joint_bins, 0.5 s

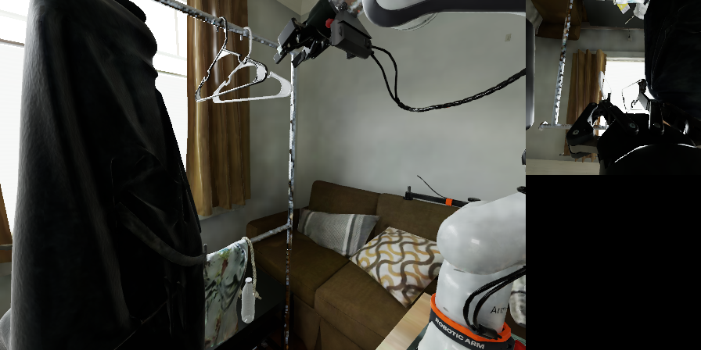R joints 1 -53 19 -125 1 136 13, 385 201 1030, 89 8 -44, -10 99 -2, 66. Camera -82 613 833, 80 -58 -17, -58 -81 0

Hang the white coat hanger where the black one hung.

135 126 111 120 128 134 112 191
